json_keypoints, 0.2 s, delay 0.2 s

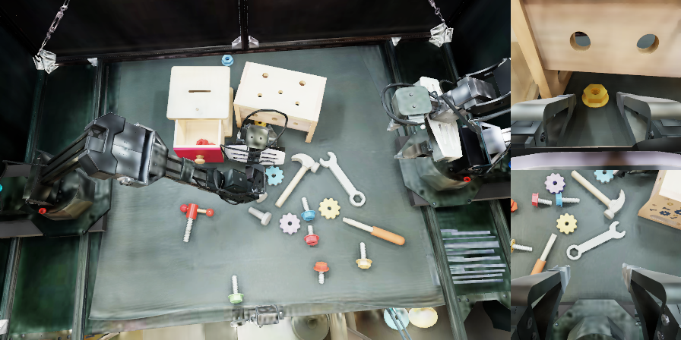R -1 -277 232, -1 41 -91, 100 0 0, 53. L 155 -19 20, 93 -20 -31, -21 -98 0, 47. Camera -244 20 825, 33 -2 -94, -8 -100 0
{"right": {"points": [-0.1, -326.6, 341.5, -37.2, -277.0, 232.5, 35.6, -276.7, 232.2]}, "left": {"points": [43.1, 4.8, 57.2, 147.7, -51.7, 20.1, 161.6, 13.4, 20.1]}}

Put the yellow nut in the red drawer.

{"right": {"points": [0.0, -326.7, 341.7, -37.7, -277.0, 232.7, 36.3, -276.7, 232.4]}, "left": {"points": [63.7, 1.3, 52.9, 167.9, -55.7, 15.5, 182.3, 10.0, 15.8]}}
